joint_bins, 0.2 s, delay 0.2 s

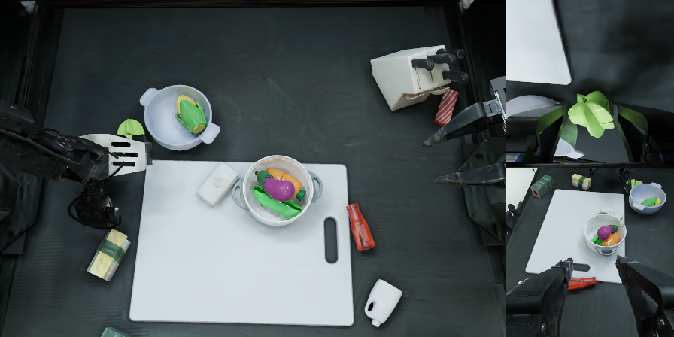R joints 1 -68 62 6 32 -6, -23 -231 237, -9 89 -45, 100 10 0, 42. L joints -2 -7 58 46 36 54, 90 213 25, 42 -20 -89, 11 98 -17, 45. Camera -225 13 761, 35 -2 -94, -2 -100 1

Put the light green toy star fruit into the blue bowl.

128 128 128 128 128 128 177 124 106 111 94 165 159 0
